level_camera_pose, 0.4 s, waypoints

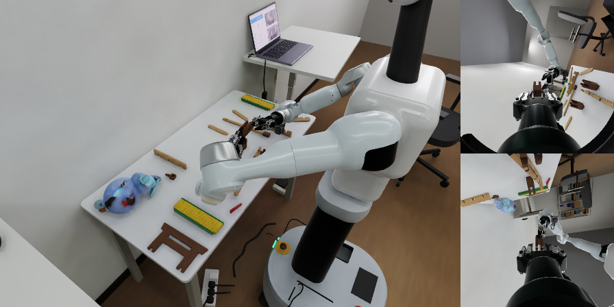R 91 716 955, -67 -24 -70, 74 -19 -65, 45. L 50 706 911, 39 -19 90, 30 95 7, 30. Camera 962, 0 67 74, 100 0 0
R523679489433476430574481435045 L513676478539481590530595507030

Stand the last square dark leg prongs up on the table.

R516676481434473430575481437046 L512676478539481590530595507000
